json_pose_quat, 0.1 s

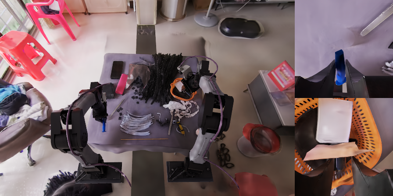R 456 -276 68, 48 25 -84, 62 -77 13, 29. L 269 239 32, 5 1 -100, 13 -99 0, 16. Camera -86 -23 886, 51 1 -86, -1 -100 -1
{"right": {"position": [0.456, -0.276, 0.068], "rotation": [0.034, -0.898, -0.336, -0.281], "gripper": 0.029}, "left": {"position": [0.269, 0.239, 0.032], "rotation": [0.001, -0.998, -0.064, -0.027], "gripper": 0.016}}

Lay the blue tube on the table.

{"right": {"rotation": [0.034, -0.898, -0.337, -0.281], "gripper": 0.028}, "left": {"position": [0.254, 0.241, 0.014], "rotation": [0.003, -0.998, -0.068, 0.003], "gripper": 0.000}}
